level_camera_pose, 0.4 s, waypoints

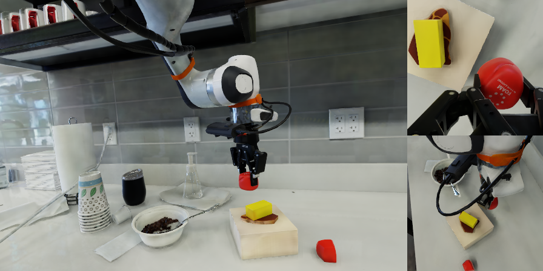R 119 203 598, 2 100 2, -44 -1 90, 42. Camera 333, -1 11 99, 100 7 0
R530551400502600502456499590042

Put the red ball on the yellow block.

R530546381500600500456500590002
